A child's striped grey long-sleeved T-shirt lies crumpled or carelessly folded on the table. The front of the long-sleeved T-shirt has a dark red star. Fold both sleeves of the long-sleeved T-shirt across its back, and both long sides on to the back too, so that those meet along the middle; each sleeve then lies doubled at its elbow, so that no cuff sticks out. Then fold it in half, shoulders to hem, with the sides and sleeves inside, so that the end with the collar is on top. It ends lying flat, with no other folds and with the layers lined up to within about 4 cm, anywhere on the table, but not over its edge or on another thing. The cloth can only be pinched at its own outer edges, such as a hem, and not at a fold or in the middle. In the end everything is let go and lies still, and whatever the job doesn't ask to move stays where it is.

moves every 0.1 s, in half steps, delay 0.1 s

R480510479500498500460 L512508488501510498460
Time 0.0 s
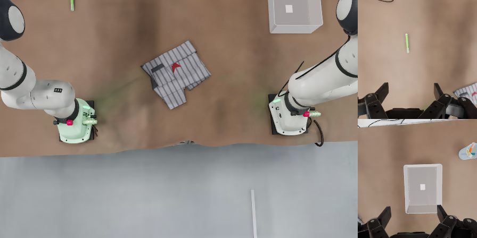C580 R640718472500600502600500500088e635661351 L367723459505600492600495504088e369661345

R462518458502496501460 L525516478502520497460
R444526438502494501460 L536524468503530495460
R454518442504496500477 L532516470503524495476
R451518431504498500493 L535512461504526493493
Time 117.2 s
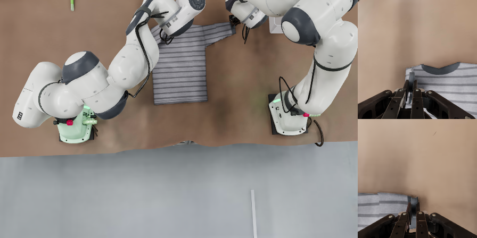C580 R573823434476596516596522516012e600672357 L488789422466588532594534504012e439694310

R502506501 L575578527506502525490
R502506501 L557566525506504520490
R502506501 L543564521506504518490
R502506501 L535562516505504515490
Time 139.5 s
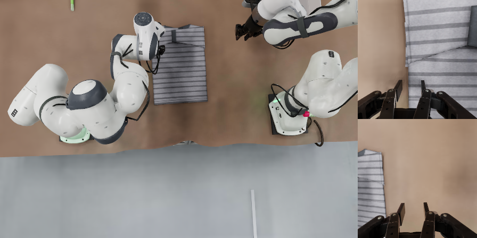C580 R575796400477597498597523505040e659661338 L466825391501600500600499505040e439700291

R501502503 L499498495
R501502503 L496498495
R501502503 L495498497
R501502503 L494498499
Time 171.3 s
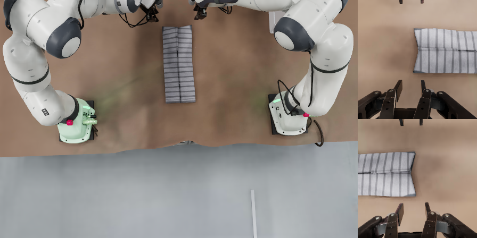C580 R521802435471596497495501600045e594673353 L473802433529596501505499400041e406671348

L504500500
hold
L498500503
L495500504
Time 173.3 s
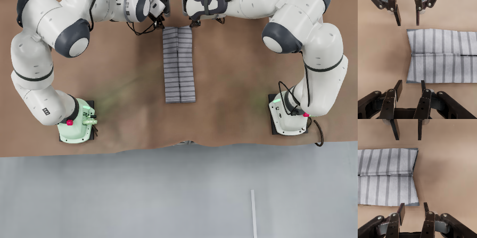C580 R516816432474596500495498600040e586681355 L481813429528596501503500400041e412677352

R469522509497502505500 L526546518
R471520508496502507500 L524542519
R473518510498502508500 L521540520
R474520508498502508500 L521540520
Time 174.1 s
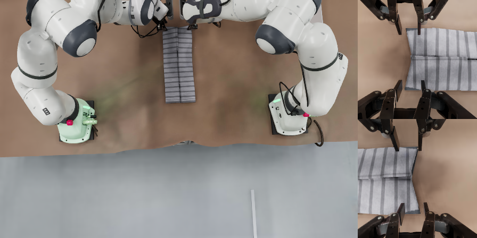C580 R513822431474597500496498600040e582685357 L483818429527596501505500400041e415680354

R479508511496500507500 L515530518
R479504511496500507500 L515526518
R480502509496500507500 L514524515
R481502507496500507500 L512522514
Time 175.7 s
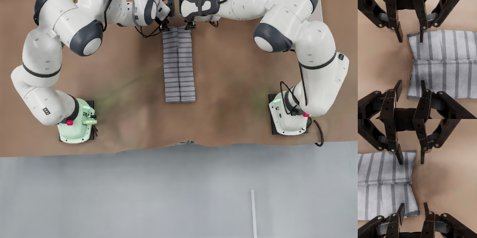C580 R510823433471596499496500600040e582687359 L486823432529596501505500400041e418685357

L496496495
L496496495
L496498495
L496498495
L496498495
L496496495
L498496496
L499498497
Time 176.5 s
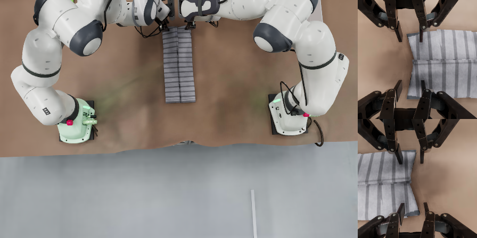C580 R510823433471596499496500600040e582687359 L485823432529596501505500400041e418684357

hold
hold
hold
hold
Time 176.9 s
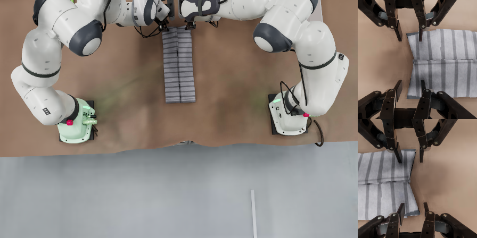C580 R511823433471596499496500600040e582687359 L485822431529596501505500400041e418684357

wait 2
R498498499501500498460 L500498500501500498460
R498498499501500498460 L500500500501500498460
R498498499501500498463 L500500500501500498462
R499500497500500500479 L497502501500500500479
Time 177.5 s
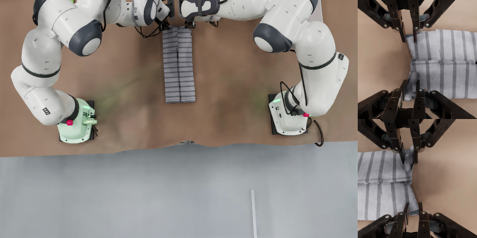C580 R511823433471596499495500600014e582687359 L485822431529596501504500400012e418684357

R500500500500500500487 L499504502500500500488
R499500502500500500487 L500504504500500500488
R499500502500500500487 L500504504500500500488
L501504503
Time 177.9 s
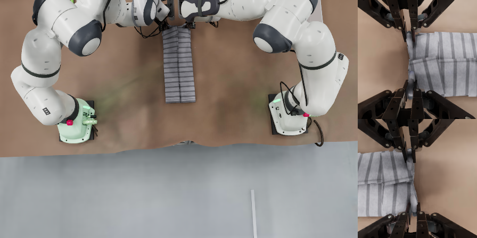C580 R511823432471596499495500600014e581687359 L485822431529596501504500400012e418684357

L501504503
L501502503
L501502503
L501502503
L502502501
L502502501
L502502501
L502502501
L502502501
L503502502
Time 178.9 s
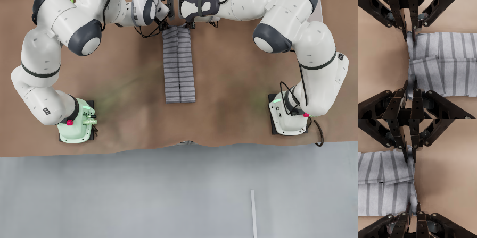C580 R511823432471596499495500600013e581687359 L485822431529596501504499400012e417684357

L503502502
L503502502
L503502502
L503502502
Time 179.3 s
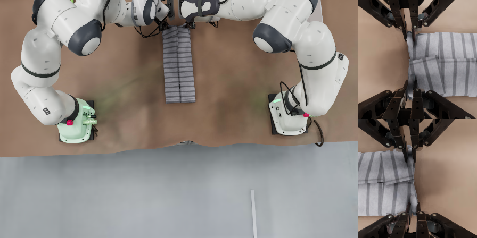C580 R511823433471596499495500600013e581687359 L485822431529596501504499400012e417684357

L503502502
L503502502
L503502502
L503502502
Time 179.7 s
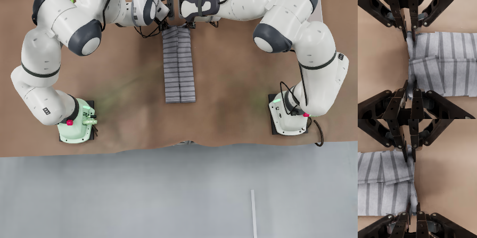C580 R511823432471596499495500600013e582687359 L485822431529596501504500400012e418684357

L503502502
L503502502
hold
hold
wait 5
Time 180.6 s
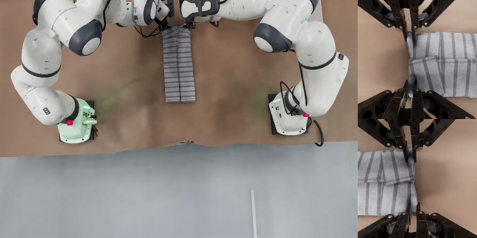C580 R511823433471596499495500600013e582687359 L485822431529596501504500400012e418684357

hold
hold
hold
R500464493 L498466492
R504430486 L495432485
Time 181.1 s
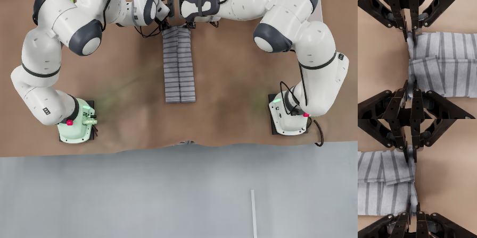C580 R511823433471596499495500600013e582686358 L485822432529596501504500400012e418684357

R506398478 L492400474
R514378466 L492372463
R530380446498500499490 L480360444498496499490
R539386432 L465364430
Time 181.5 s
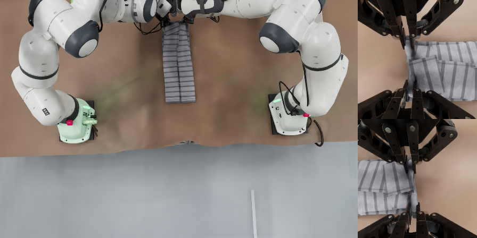C580 R508808433470595501496497600012e587680354 L488810432529595503503502400012e415679352

R542396415502498497490 L461374411500496500490
R547404407 L456384403502496501490
R550410402504498498490 L452390398502496501490
R553412401504498498490 L449392399504496500490
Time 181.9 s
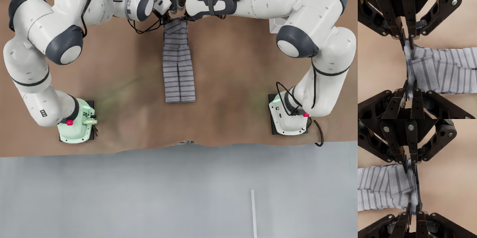C580 R509792425470595504496494600012e596670346 L488794423529596506503506400012e406669342

R552420398507498500490 L451400396505496499490
R551428393507498500490 L453408392508496498490
R549444387509500501490 L456424387509496496490
R546458385512500500490 L460438385511496497490
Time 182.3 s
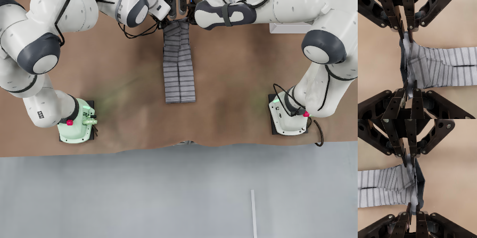C580 R511779413471595510496488599012e609662338 L487781411527595512503512401012e395661333

R543476402509498501490 L460454403508496495490
R542482404506498501490 L463458403508498495490
R539482404509498501490 L466458402509498496490
R536484417506498501490 L467464412509496496490
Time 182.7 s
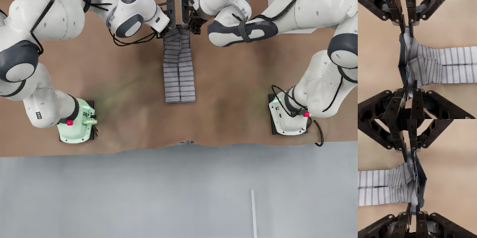C580 R513773401471594518497481598012e621658334 L486775399527595518503518402012e385658327

R534484406508496502490 L468464406510496495490
R536486402509496501490 L466466402512498496490
R535492419509498501490 L463472419509498496490
R539504416510498499490e556494461 L461482418512498496490
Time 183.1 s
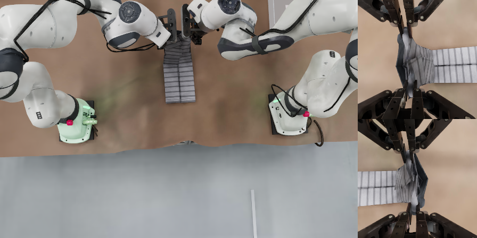C580 R513769388470593523496475597012e628657331 L487772386527593524503524403012e378656323

R541514417513498501490e548496459 L459492417514496497490
R540520431512500500490 L461498430514496497490
R541526424513500498490 L462502423514496497490
R540526422514500499490 L463504422515496498490
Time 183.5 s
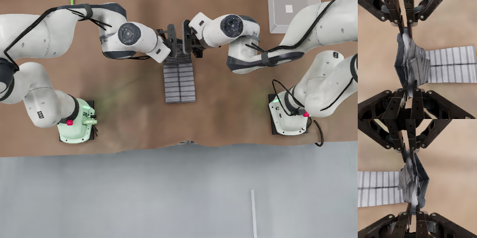C580 R514770376469590529496468595012e632656326 L487772374527591531502531405012e375656318

R538522434513500498490 L463502433515496498490
R539524428514498499490 L463504431515496498490
R539524428517498499490 L461506430520496498490
R538522441514500499490 L459504445517494499490
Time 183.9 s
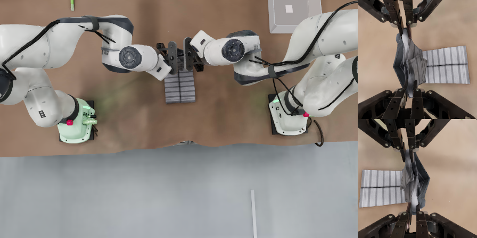C580 R515773364468588536496460592012e633656322 L488775362528589536502537407012e374656315

R538532441515500498490 L459514445519494500490
R540540445518502497490 L458522449522494499490
R539538458516502496490 L459520463519494500490
R536550456516502496490 L462530463521494501490
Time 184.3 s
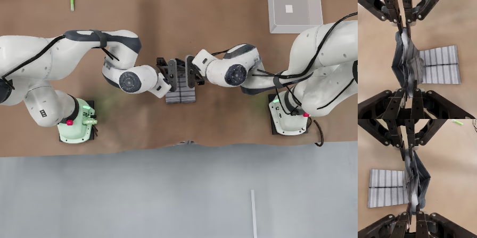C580 R516777354467585542496455589012e633656319 L488779351529586542502543410012e375656312

R533558457518502494490 L465540465521494501490
R530558466515502495490 L470540472518492501490
R526568462515502495490 L474552466517494503490
R522574460516502493490 L480562464517494503490
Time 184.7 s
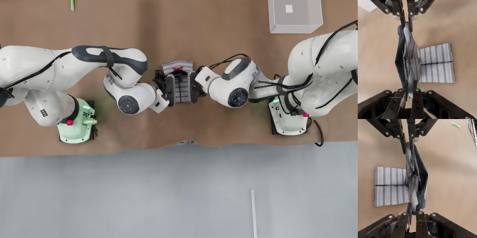C580 R518783344465580549497447584012e629656317 L486784342529581551502552415012e378656309

R520566467513502494490 L483554474515494502490
R514572466513502494490 L490562473515494502490
R507578469513502494490 L496570476515494502490
R506572475511502493490 L496562484512496503490
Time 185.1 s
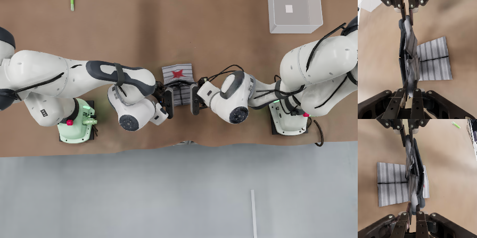C580 R520792338466576555498441581012e622657318 L484793335529577557503559419012e386657312

R507582474511502493490 L498572480511496502490
R506582475510502495490 L496572484511496502490
R506580478510500495490 L495568485511496502490
R508564486509500494490 L494550491508496502490
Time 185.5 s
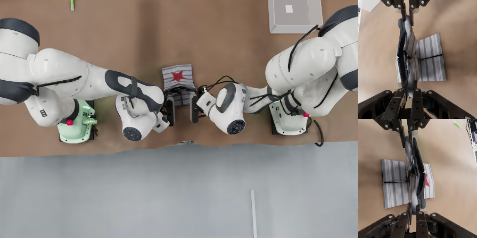C580 R520802333466574558498438578012e611660322 L485803331528575560503562421012e397660317

R508556491509500494490 L494542494509496501490
R509546494509500494490 L495532501509496501490
R510542495508500495490 L492528502510498499490
R512538496508500495490 L492526502509498501490
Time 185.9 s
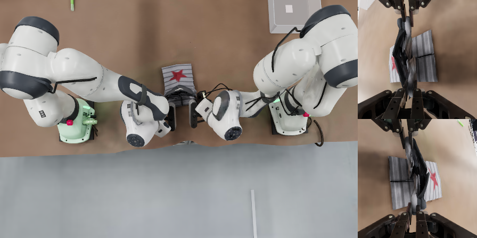C580 R519808330467573559498437577012e602663324 L485809328527574561503563422012e406664320

R513536498509500496490 L491522504509498501490
R513532501510500495490 L491520506509498501490
R513532501510498495490 L491518506508498498490
R513530501508498495490 L491518506508498498490
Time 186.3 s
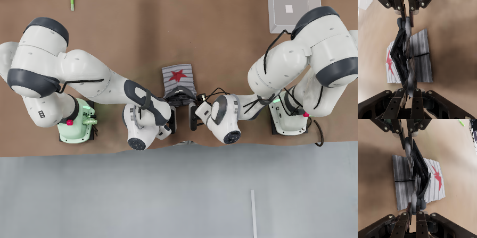C580 R519811329467572561499435576012e598665325 L486812326527573563503564424012e410666321

R514530504508498495490 L489518507507498500490
R515524507508500495490 L489514510507498500490
R515518509508500495490 L489508514506498501490
R514514511508500495490 L490504517507498500490
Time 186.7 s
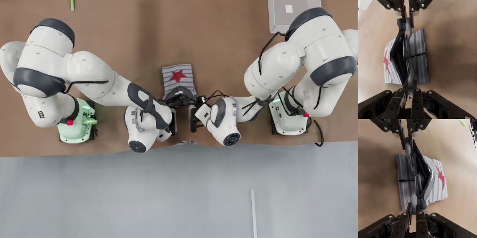C580 R519813328467572561499435576012e595666326 L486814325527573563503565424012e413667322

R514512511508498495490 L489500519507498500490
R516512512508498495490 L489498519507498500490
R516512512508498495490 L489498519507498500490
R516512512506500494490 L489500514
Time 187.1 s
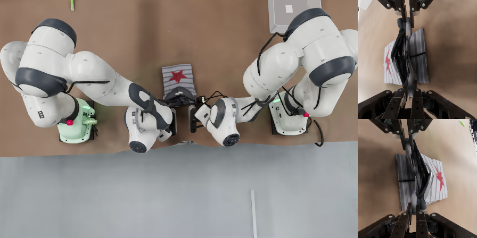C580 R519814328467571562498434575012e594667326 L486814326526572564504566425012e413668322

R513508510 L489500510
R509504505 L490500505
R505500503 L491500504
R503498502 L493498503
